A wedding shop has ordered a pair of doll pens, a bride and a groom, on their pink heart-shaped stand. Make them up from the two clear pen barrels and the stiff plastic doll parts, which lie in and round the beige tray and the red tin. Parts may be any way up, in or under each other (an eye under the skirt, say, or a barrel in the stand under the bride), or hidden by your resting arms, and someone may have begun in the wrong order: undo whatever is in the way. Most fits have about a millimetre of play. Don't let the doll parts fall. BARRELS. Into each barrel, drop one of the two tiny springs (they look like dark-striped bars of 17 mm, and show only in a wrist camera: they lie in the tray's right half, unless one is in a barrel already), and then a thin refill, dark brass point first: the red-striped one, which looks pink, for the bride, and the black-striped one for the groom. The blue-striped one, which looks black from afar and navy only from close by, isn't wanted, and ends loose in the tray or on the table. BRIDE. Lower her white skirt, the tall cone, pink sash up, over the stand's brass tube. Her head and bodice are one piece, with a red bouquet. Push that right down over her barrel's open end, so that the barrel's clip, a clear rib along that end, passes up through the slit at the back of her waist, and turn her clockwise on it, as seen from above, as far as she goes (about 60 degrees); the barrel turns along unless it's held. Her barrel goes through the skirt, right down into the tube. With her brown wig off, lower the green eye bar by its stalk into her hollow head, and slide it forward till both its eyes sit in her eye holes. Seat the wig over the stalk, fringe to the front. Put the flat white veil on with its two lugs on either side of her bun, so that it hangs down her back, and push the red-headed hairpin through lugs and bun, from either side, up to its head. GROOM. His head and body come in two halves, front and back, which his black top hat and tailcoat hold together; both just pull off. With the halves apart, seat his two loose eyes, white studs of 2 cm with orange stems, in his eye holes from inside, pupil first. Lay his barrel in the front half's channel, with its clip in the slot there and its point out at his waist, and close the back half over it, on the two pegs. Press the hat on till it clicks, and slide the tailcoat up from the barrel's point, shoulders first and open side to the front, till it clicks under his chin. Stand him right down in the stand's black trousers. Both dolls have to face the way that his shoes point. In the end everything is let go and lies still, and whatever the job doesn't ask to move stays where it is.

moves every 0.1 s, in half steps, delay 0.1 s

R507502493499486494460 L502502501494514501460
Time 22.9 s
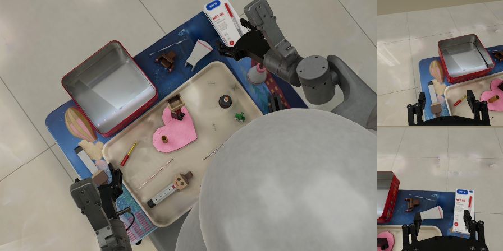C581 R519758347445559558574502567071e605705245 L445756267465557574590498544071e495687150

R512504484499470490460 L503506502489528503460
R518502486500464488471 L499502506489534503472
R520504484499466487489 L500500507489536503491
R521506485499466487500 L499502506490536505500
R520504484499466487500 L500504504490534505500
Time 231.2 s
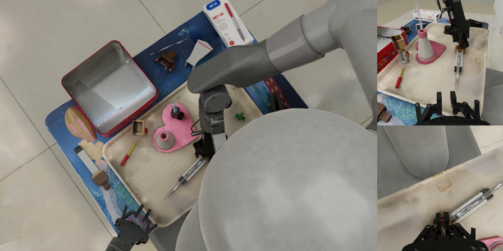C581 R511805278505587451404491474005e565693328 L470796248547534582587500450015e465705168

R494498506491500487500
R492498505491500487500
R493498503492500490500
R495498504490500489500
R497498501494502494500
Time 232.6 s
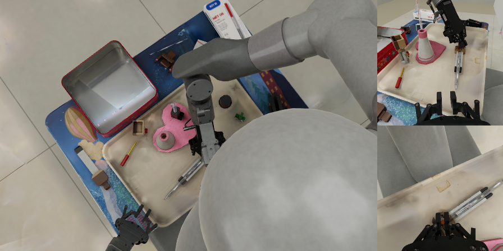C581 R510804279515580442403500475005e557695325 L470796248547534582587500450015e465705168

R503500499500504500500
hold
R501500498
R499500497500504500500
R502500497
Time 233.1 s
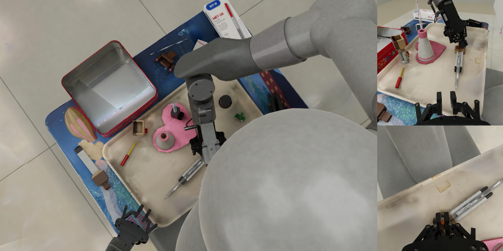C581 R510804279514581442403500476005e558695325 L470796248547534582587500450015e465705168

hold
R501500498500504500500
hold
hold
hold
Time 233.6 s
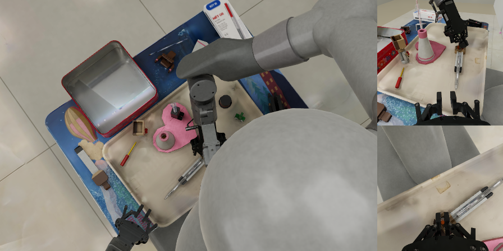C581 R511804278512581442402500479005e559695325 L470796248547534582587500450015e465705168

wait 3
R500502500
hold
hold
R500502500
R500504500
hold
hold
R498502499
R498502499
R501502498
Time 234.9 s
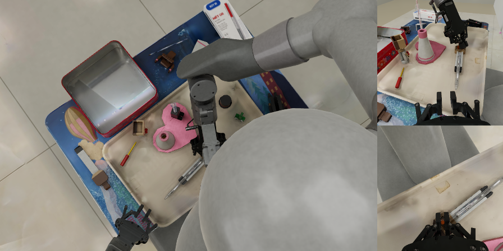C581 R510805278512580442402500479005e559696325 L470796248547534582587500450015e465705168

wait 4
R500502500500500500514
R500502500500500500507
hold
hold
hold
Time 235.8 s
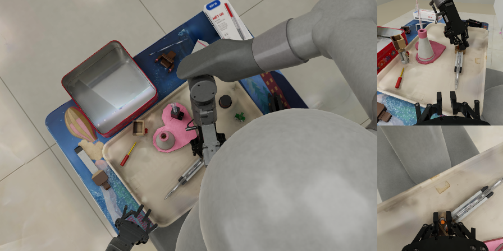C581 R510805278512580442402500479012e559696325 L470796248547534582587500450015e465705168

hold
R500480504
R500460507
R496450514
R493448515
R494468510
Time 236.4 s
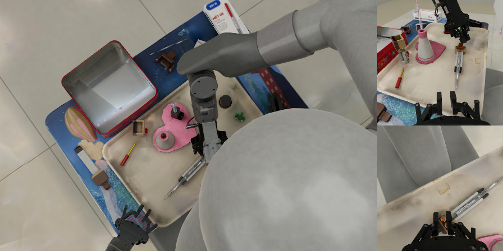C581 R511798279513580442402500478012e562693328 L470796248547534582587500450015e465705168

R496490507
hold
hold
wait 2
R507498497495514508500 L492500505496506514534
R514498492490528515500 L485502509495514527534
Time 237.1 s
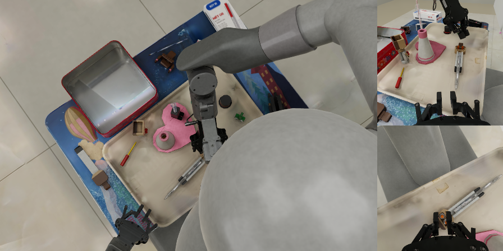C581 R510795279510580441402498481012e565691330 L470796248547535581586502449020e465705168

R529502492488532516500 L476496516497516531522
R525500487487530518500 L476496516496516533506
R525500487487530518500 L477496514496518533500
R526500485487532518500 L479496515497518531500
R530500486486532515500 L476496516497520531500
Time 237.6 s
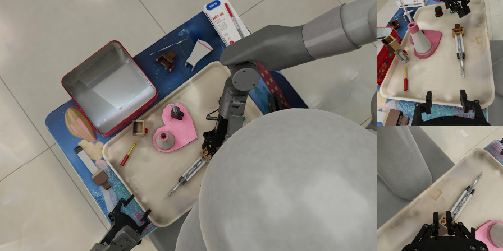C581 R514795277479572434402480510012e583690330 L465797251547553571573522435048e463701164

R531500484485532512500 L476496516496522528500
R531500484485534509500 L476496516495522527500
R532500482485534509500 L477496518495524527500
R533502481483534508500 L482496517496526526500
R535502482482534505500 L480498516496526526500
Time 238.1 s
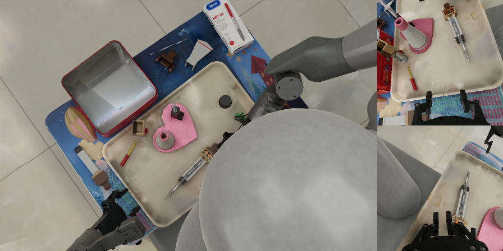C581 R520794274450560437414473542012e599690324 L459797254544568558551534421048e458700164

R537502483482534505500 L482498514493528526500
R537502483481534507500e541510462 L482498514493528526500
R538504481481532504500e534514460 L480496516494528525500
R539504482479532503500 L480498516493528522500
R537502483480534506500 L479496518493530522500
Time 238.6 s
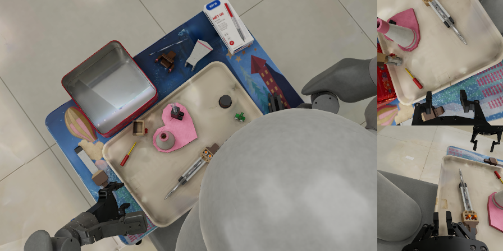C581 R527794271429546447433477570012e608692316 L454797257540581542521537409048e452700168

R538504481483534508500 L480496516493532519500
R535506477483532508500 L480498516492532516500
R536510476482532505500 L478498517492532516500
R535516477483534501500 L479500515489534517500
R535522475482534496500 L479500515489534517500
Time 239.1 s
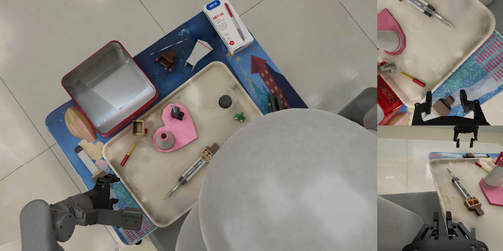C581 R536795268412533466460486591012e612697306 L450797260535590524488530406048e446702177

R533524478482534491500 L479498518490532515500
R533526478482534491500 L478500517490532515500
R520514484489518495500 L478502517492534514500
R507504488 L479504515489534510500
L479506515487534509500e470498559
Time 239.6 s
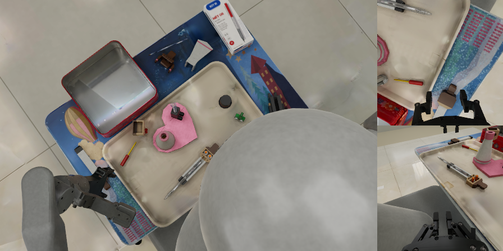C581 R542800264408535484483499598012e613701296 L445798263528596506456518412048e441705189

L479506515487534509500e468492563
L478506512489532507500
L484506511490526505500
L486506508491520504500
L491504506496510502500e472480530
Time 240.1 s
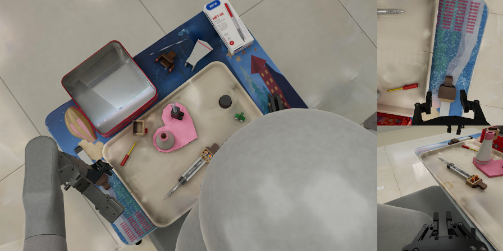C581 R542800264408535484483499598012e613701296 L441800266522597489433507426048e436704202

L490504505495510504500e468474529
L483504501492518505500
L489504507493520503500
L489504507493516503500
L491502504496508502500e484484525
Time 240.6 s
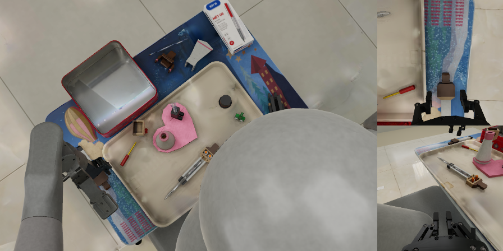C581 R542800264408535484483499598012e613701296 L439801267518596481423502436048e433702210

L494500501e483484513
L492498497
hold
hold
hold
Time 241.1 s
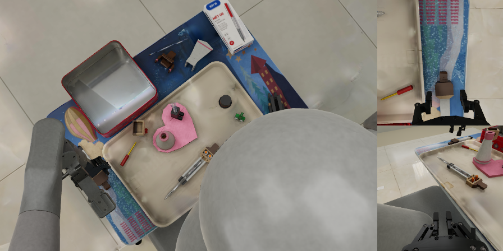C581 R542800264408535484483499598012e613701296 L438801267517596480422500438048e431700213

hold
L501516503
L501528503
L503528499
L502522497e495494516
L502518497e492490516
L494514499
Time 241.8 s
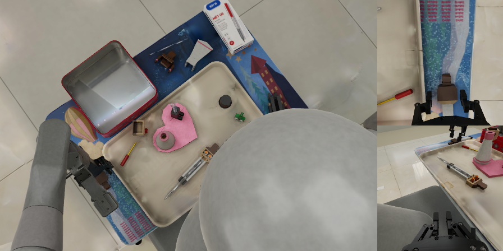C581 R542800264408535484483499598012e613701296 L439807267518596480422501437048e432701216

L497514498
L500514500
L501514498
L501508498
L501506498e492492509
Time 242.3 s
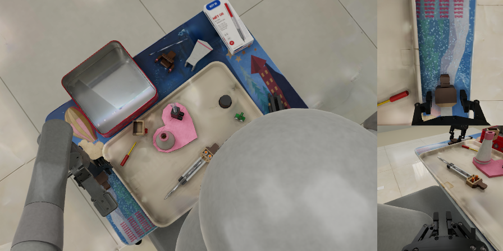C581 R542800264408535484483499598012e613701296 L438809267517596480422501437048e432701218

L501508498e493490512
L494504499499500502495
L497502498499498502495
L498500499500500500490
L499500497499500502490
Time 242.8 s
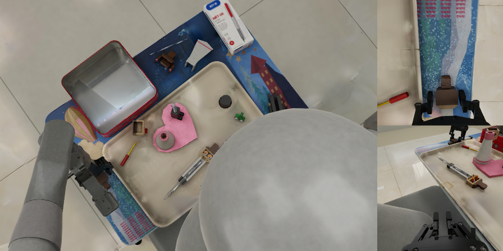C581 R542800264408535484483499598012e613701296 L438810267517596480422501437043e431699219

L498500499499500502490
L499500497500500500490e494494506
L499502497500500500490
L498502499500500500495
L500500500500500500495
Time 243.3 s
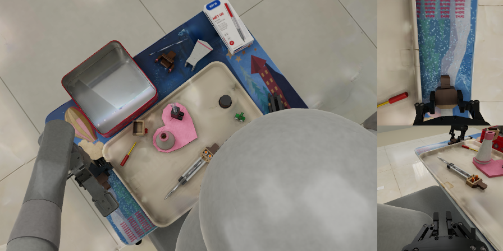C581 R542800264408535484483499598012e613701296 L438810267517596480422501437036e430699219

L500500500500500500495
L503470499500496500505
L506438501499494502500
L514424508502482504500
L528424515504468505500
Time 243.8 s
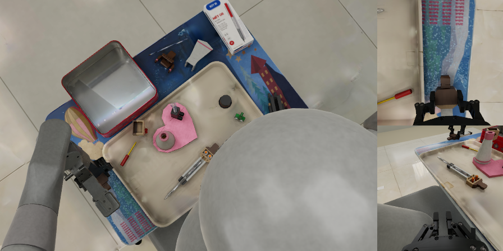C581 R542800264408535484483499598012e613701296 L439803267517596480426499433036e427696215

L535426508504464505500
L540426508504466505500e474466470
L540428508502466504500e473462479
L535430508501468506500
L546444510502466504500
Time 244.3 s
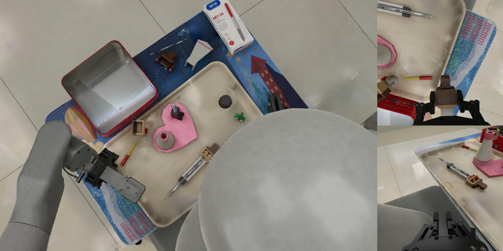C581 R542800264408535484483499598012e613701296 L448784270518598489452498412036e422690207

L557456514503464502500
L566474511503466499500e493492507
L572486512501468498500e494494517
L544494509502482501500
L553496514503482499500
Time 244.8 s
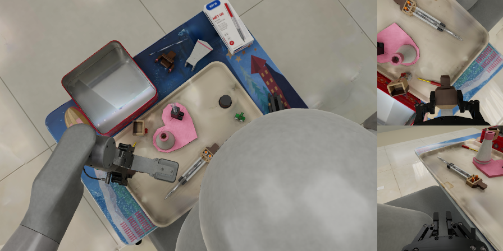C581 R542800264408535484483499598012e613701296 L462777273518598496482499402036e421689207

L564498514501472498500
L558498513502480497500e500502523
L555498513504480498500e500500526
L560498517503474502500
L557498510501480498500
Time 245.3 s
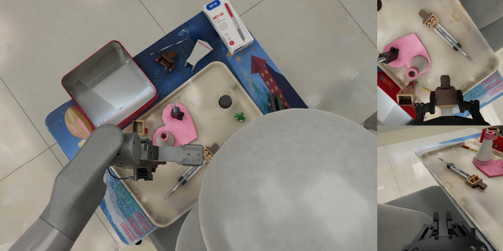C581 R542800264408535484483499598012e613701296 L475776276518598501505500400036e423691211

L559500508502480497500
L564502514503470499500e524526522
L555500511501480498500e517518522
L550512507502480497500
L556526512502468497500
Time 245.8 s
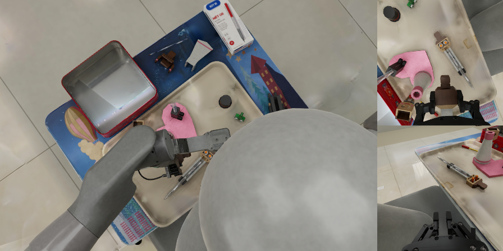C581 R542800264408535484483499598012e613701296 L489777279518598507527502404036e430698215

L561544508500466496500
L551554509501466494500
L532538501499478494500
L529538499499480494500
L525544509502476497500
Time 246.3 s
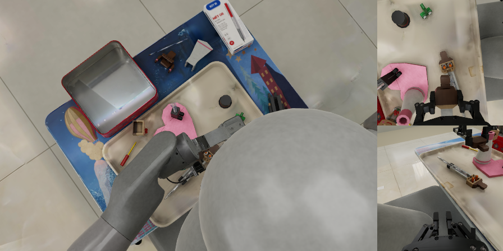C581 R542800264408535484483499598012e613701296 L500787282519597513551502414036e443710211

L530546497499478497500
L517524499499488497500e544522478
L516518501499490497500e541516481
L518522502499486497500
L515522502501488498500
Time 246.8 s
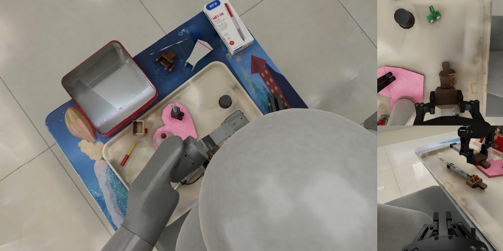C581 R542800264408535484483499598012e613701296 L505795282518597516564501423036e454716206

L511518502501490498500
L509514501501492498500
L509510501
L508510503501496498500
L507510504501494498500e530508490
